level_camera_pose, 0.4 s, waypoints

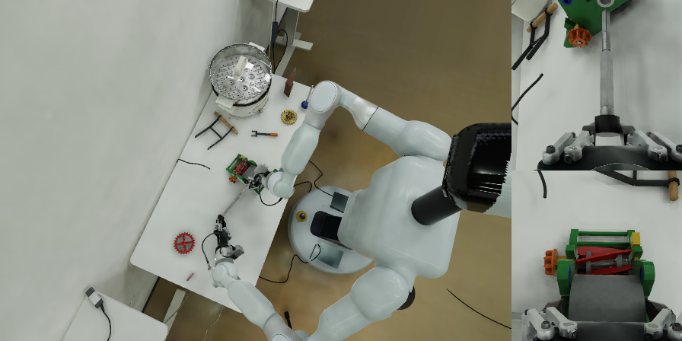R -20 1257 276, -39 86 32, 64 0 77, 90. L -171 1290 73, -16 60 78, 55 71 -44, 28. Camera 1336, 0 97 23, 100 0 0
R495814319461586532564500577090 L457823268484560578555571456028

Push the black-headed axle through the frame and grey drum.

R500805317462588528555497583090 L457823268484560578555571456000
